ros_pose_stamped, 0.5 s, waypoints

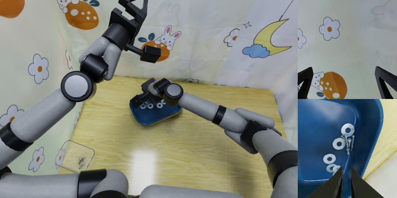R 478 108 108, 25 15 -96, 71 65 28, 10. L 454 143 547, 92 -39 8, 23 34 -91, 89. Camera 9 79 830, 53 4 -84, 8 -100 0
right_pose: {position: {x: 0.4777, y: 0.1077, z: 0.1076}, orientation: {x: 0.404, y: 0.903, z: 0.119, w: 0.086}}
right_gripper: {position: 0.0105}
left_pose: {position: {x: 0.4542, y: 0.1432, z: 0.5469}, orientation: {x: -0.250, y: 0.630, z: -0.516, w: 0.524}}
left_gripper: {position: 0.0892}

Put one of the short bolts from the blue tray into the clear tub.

right_pose: {position: {x: 0.5044, y: 0.0940, z: 0.0801}, orientation: {x: 0.417, y: 0.897, z: 0.120, w: 0.091}}
right_gripper: {position: 0.0103}
left_pose: {position: {x: 0.4541, y: 0.1430, z: 0.5470}, orientation: {x: -0.250, y: 0.630, z: -0.516, w: 0.524}}
left_gripper: {position: 0.0890}
